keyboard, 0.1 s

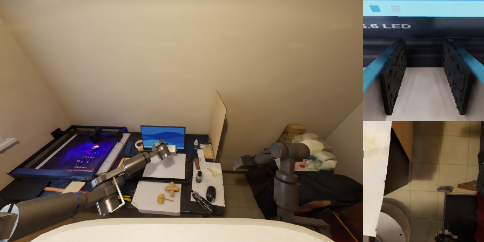R 367 647 410, 0 94 35, 100 0 -1, 94. L -120 777 649, 4 85 53, 100 -1 -6, 29. Base. Camera 828, 0 58 81, 100 0 0

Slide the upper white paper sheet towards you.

L> a1 s3 k2 x1
